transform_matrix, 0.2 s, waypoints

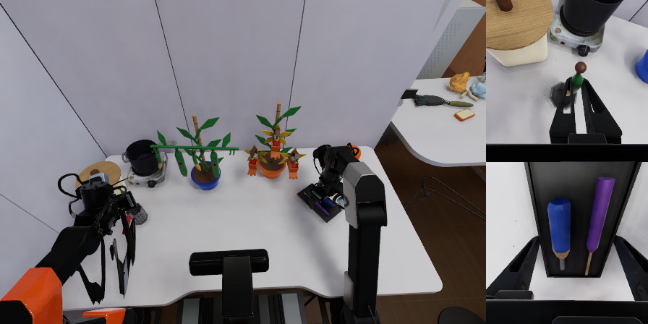R 375 -307 20, -2 0 -100, -59 81 1, 84. L 327 355 161, 80 13 -58, 26 -95 15, 11. Camera -88 -18 814, 64 -1 -77, -2 -100 -1
right matrix: -0.810 -0.586 -0.016 0.375 -0.586 0.810 0.002 -0.307 0.012 0.011 -1.000 0.020; gripper: 0.084
left matrix: 0.537 0.261 0.802 0.327 0.272 -0.954 0.128 0.355 0.798 0.149 -0.583 0.161; gripper: 0.011

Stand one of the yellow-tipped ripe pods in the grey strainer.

right matrix: -0.874 -0.485 -0.007 0.376 -0.485 0.874 0.004 -0.308 0.004 0.007 -1.000 0.021; gripper: 0.073
left matrix: 0.537 0.261 0.802 0.327 0.272 -0.954 0.128 0.355 0.799 0.150 -0.583 0.161; gripper: 0.000
